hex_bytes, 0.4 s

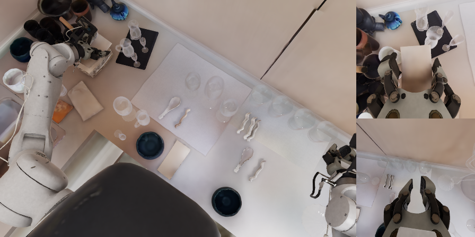R 484 685 91, 35 57 74, 91 0 -42, 19. L -330 840 547, 43 64 64, 76 12 -64, 82. Camera 955, 0 97 26, 100 0 0

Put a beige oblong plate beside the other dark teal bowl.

800800800800800800D669DDA0872973882A8AB816
